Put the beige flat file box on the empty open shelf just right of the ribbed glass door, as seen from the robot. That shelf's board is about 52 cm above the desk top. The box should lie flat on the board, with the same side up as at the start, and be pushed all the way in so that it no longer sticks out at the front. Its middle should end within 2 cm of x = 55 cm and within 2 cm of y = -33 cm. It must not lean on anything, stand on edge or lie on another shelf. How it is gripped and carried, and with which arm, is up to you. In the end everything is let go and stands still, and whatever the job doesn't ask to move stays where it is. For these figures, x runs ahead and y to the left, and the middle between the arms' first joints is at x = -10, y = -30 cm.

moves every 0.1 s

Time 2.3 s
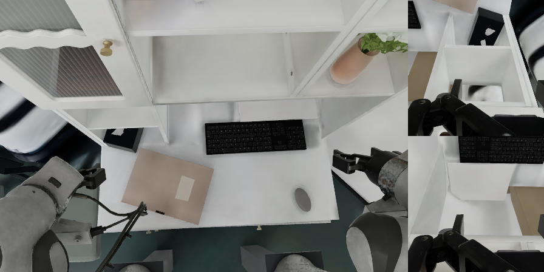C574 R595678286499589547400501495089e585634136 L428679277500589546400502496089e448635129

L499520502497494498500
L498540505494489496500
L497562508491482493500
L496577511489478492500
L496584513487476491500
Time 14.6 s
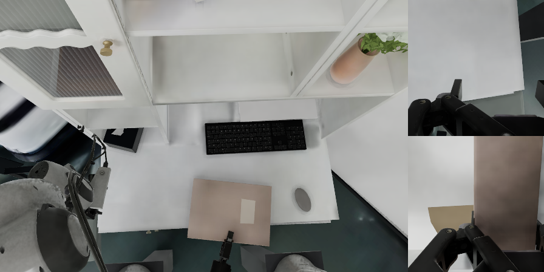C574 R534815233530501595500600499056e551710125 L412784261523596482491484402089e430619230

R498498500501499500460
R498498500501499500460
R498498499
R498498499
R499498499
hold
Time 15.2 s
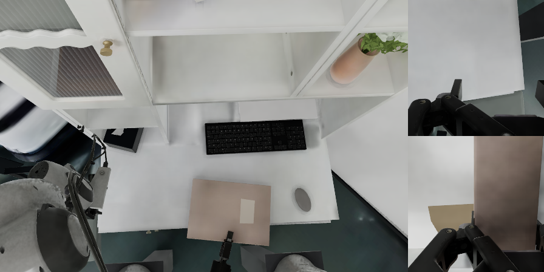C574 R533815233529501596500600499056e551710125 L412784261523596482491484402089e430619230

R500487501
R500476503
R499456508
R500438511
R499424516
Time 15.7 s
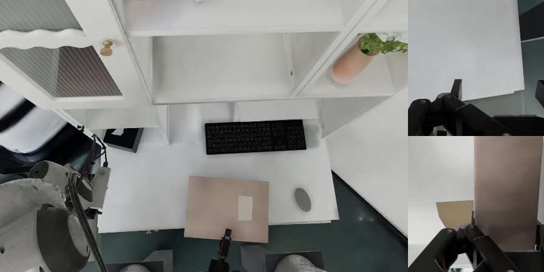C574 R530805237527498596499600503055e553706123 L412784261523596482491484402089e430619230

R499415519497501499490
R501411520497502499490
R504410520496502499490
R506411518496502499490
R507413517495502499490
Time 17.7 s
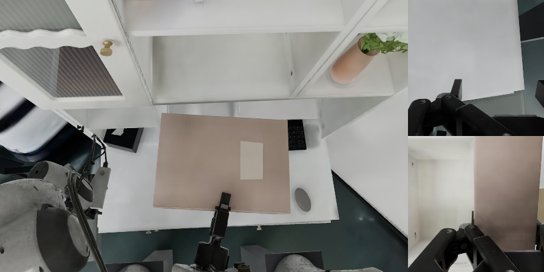C574 R517685262525502597498600499055e588653123 L412784261523596482491484402089e430619230

R497464509e499503498
R498479506
R499488504
R500494504
R500495503
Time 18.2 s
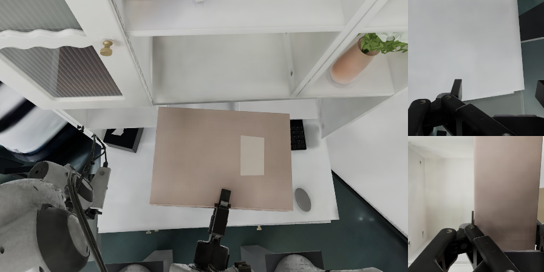C574 R516679263525501597499600499055e589653123 L412784261523596482491484402089e430619230

R500495503
R500495503
R500496503
R500497503
R500498503
R501499503
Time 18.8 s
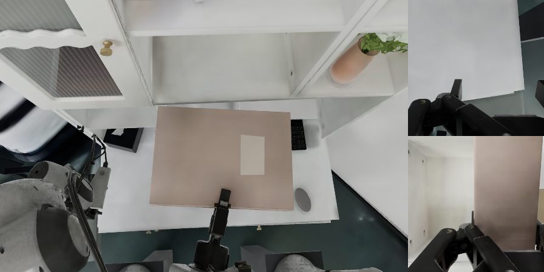C574 R516678263525500597500600500055e588654123 L412784261523596482491484402089e430619230

R501500503
R500500502
hold
hold
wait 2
R500501510500499500490
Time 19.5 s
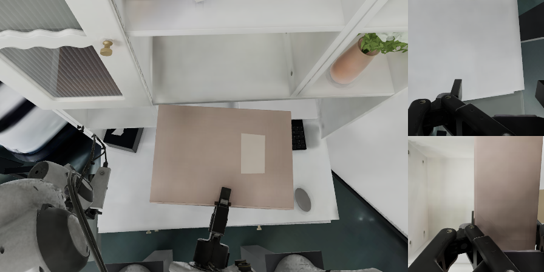C574 R516678264525500597500600500055e586654123 L412784261523596482491484402089e430619230

R501501520500498500490
R504502534
R508503545500498501490
R509504541
R509504543500499503490
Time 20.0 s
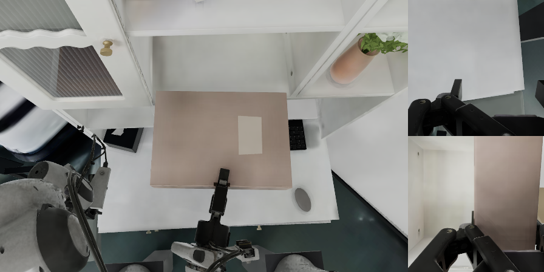C574 R516678276522500597503600499055e575655123 L412784261523596482491484402089e430619230

R508504542501498503490e450503508
R506503540501497503490
R506503543501497503490
R505502545501497503490
R503500543501498504490
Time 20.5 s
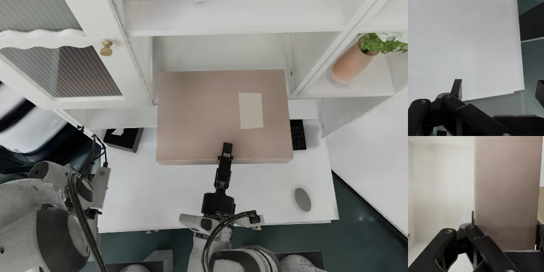C574 R519680292519501598503600498055e554657128 L412784261523596482491484402089e430619230

R502498544502498504490
R500498545502498503490
R499499542503497503490
R498501543503498503490
R497502544504498503490e429571548
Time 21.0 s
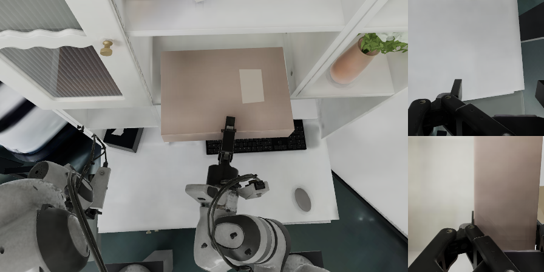C574 R520680308516504599502600496055e530668139 L412784261523596482491484402089e430619230

R496503540504499502490
R494504536505499502490
R493505529505499502490e465560538
R492506524505499503490
R491507515504499503490
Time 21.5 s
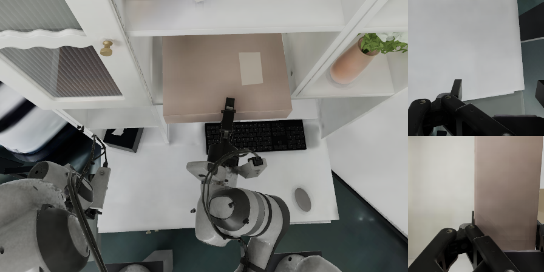C574 R521683321516502599504600497055e514685154 L412784261523596482491484402089e430619230

R492509509503499504490
R492507504502498505517
R493506501502498505517
R493505500501498505517
R494504500501499506510e501505498
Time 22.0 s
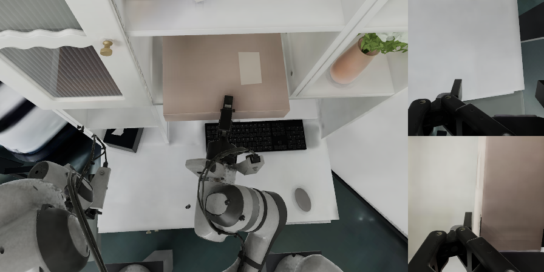C574 R520684323516500599505600499071e512691157 L412784261523596482491484402089e430619230

R494503500501499506500
R495504500501499506500
R497504500500499505500
R498504500500499503500e501499498
R499502500e501498498
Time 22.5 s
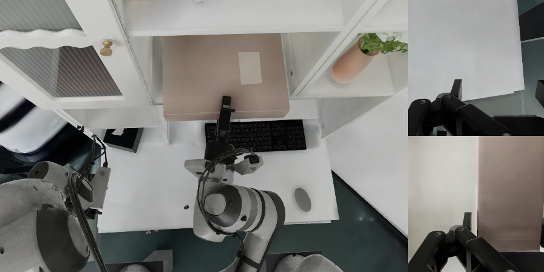C574 R518685323515500599500600500072e512692157 L412784261523596482491484402089e430619230

R502501500
R505500499
R504499498
R503499488
R501499479
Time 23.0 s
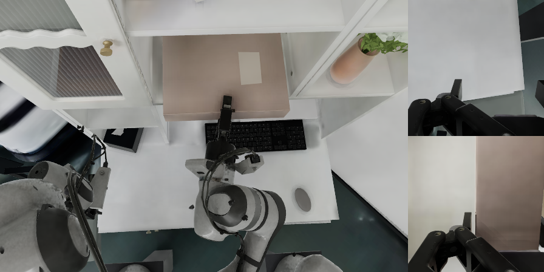C574 R519685323515500599500600500072e513692156 L412784261523596482491484402089e430619230

R500500470
R500499466
R501501468
R503503473
R504504479497501500500
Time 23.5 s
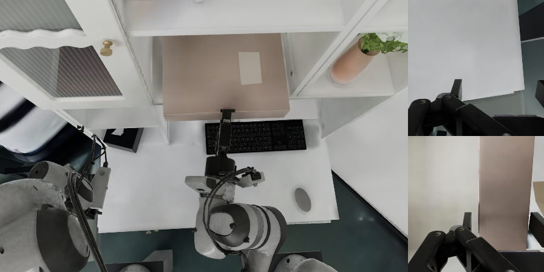C574 R519684313514498599500600503072e520688145 L412784261523596482491484402089e430619230

R505504484497502500500
R504503487497502500500e519460484
R503502488497501500500
R502502489
R501501491498501500473e516464490
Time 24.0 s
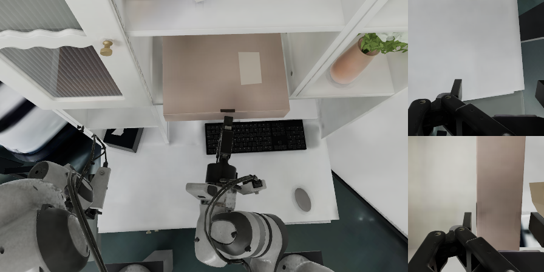C574 R519684309514499599500600501070e525682140 L412784261523596482491484402089e430619230

R500500493498501499473e515464492
R498500495498502500460
R495500497498503501460
R495501499498503501462
R494502500498502500471
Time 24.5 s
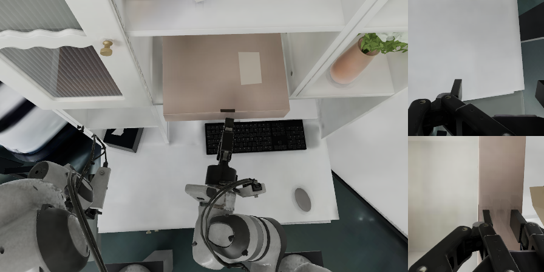C574 R520684308517498598500600502025e528674138 L412784261523596482491484402089e430619230

R494503500498501500481
R495501500498500500491e507475502
R495500500e506479501
R495499499
R495499499
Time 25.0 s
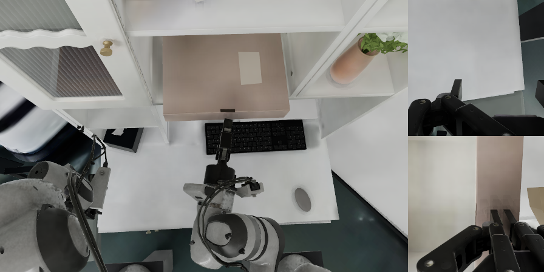C574 R520684308518500598501600500011e529669139 L412784261523596482491484402089e430619230

R496499499
hold
hold
hold
hold
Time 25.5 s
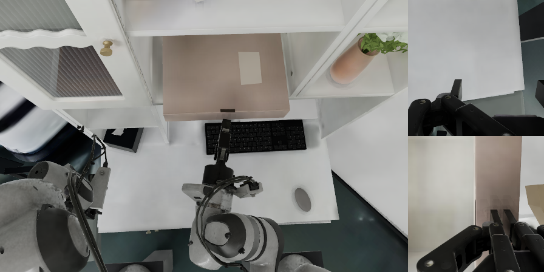C574 R519685308518501598499600499011e530665139 L412784261523596482491484402089e430619230

hold
hold
R501499508
R502499517
R502499529
R502499537
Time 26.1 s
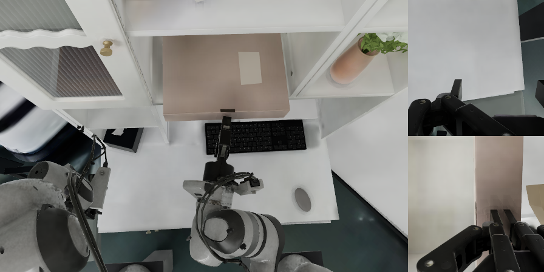C574 R519684311518502598498600499011e527667142 L412784261523596482491484402089e430619230

R502499534
R501500532502500497500e462543535
R499502527502500497500e469542532
R497503523
R496504520
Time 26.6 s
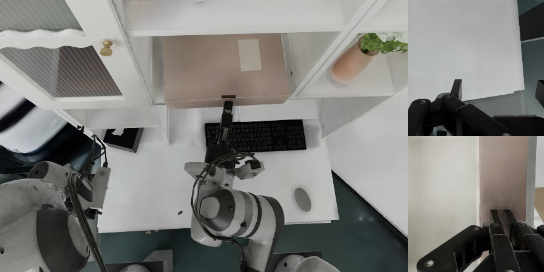C574 R520683320518501598498600500011e516677152 L412784261523596482491484402089e430619230

R498505516
R498505515
R499506514
R499506514
R499506515
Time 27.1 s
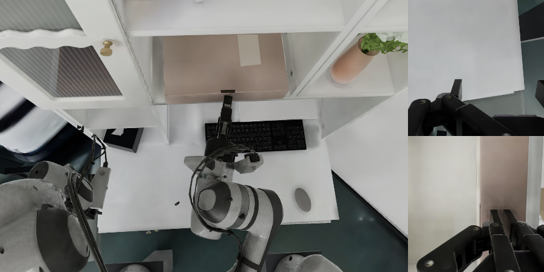C574 R520683324518500598500600500011e512684157 L412784261523596482491484402089e430619230

R499505514
R499505512
R498505509
R498505507e496514508
R498505505
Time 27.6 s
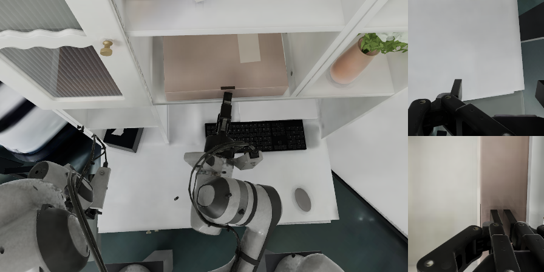C574 R520683326518499598499600501011e510688160 L412784261523596482491484402089e430619230

R499505505
R502505503
R503504502
R503503501
R503502500
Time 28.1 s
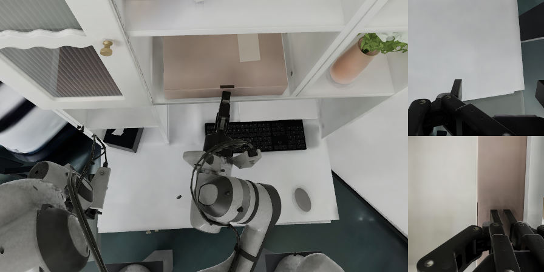C574 R519684327518499598500600501011e510690161 L412784261523596482491484402089e430619230

R503502500
R502501500
hold
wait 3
R500499492
R501498483
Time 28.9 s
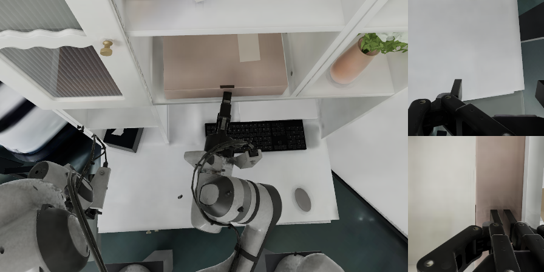C574 R520685327518499598500600500011e511689160 L412784261523596482491484402089e430619230

R501493468499500501524
R501489454499500500524
R499487445498499500540e559416433
R500488442496499501540e571411434
R503494452495499501540
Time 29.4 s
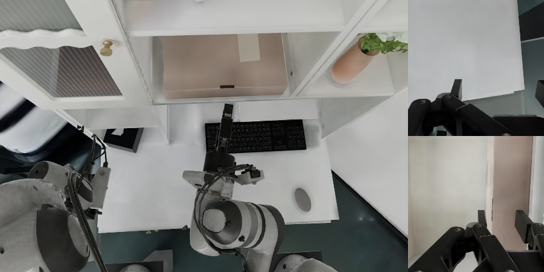C574 R519678313518496598501600504046e521676145 L412784261523596482491484402089e430619230

R506499463495500501540
R506504479495501501538e539455481
R504503489497501500529e524469492
R502502496498501500520
R500500498499500500511
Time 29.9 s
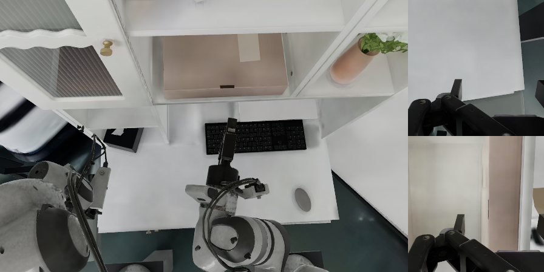C574 R521679307518500598500600500088e533664137 L412784261523596482491484402089e430619230

R499498497
R499497497
R498497497
R498498497
R498499497
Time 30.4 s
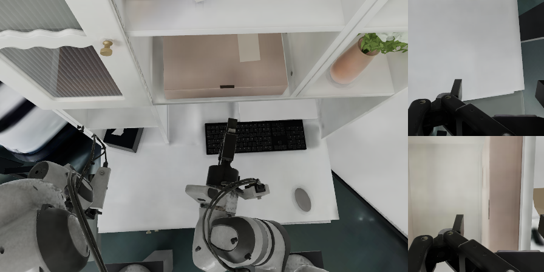C574 R521678306518500598500600500089e534662137 L412784261523596482491484402089e430619230

R499500498
hold
hold
hold
hold
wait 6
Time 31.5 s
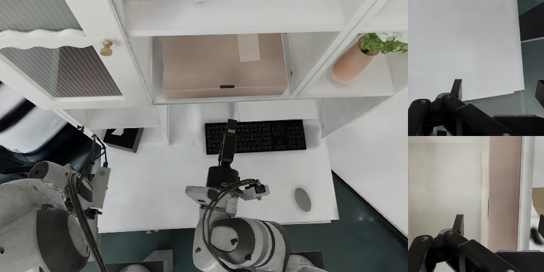C574 R521678306518500598500600500089e535661137 L412784261523596482491484402089e430619230

hold
hold
hold
hold
hold
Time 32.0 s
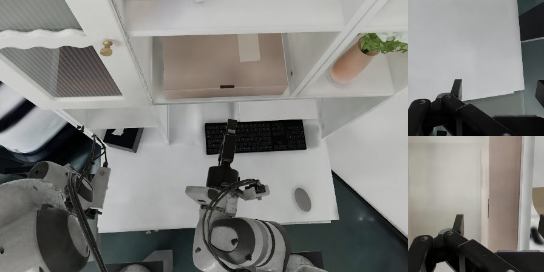C574 R521678306518500598500600500089e535661137 L412784261523596482491484402089e430619230

hold
hold
hold
hold
hold
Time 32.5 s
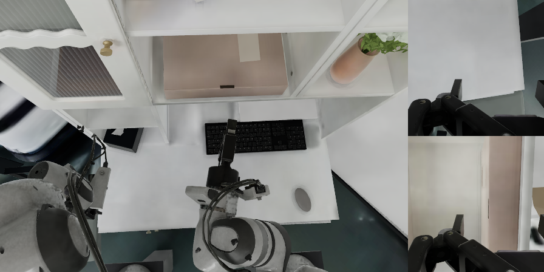C574 R521678306518500598500600500089e535661137 L412784261523596482491484402089e430619230

done
